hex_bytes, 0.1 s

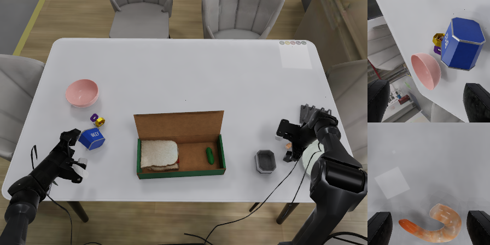R 405 880 384, -8 100 4, 46 0 89, 68. L -345 738 341, 14 52 84, -43 80 -42, 67. Camera 896, 1 87 49, 100 -1 0

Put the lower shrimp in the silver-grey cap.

8008008007F08077FC40D800800800800800800301
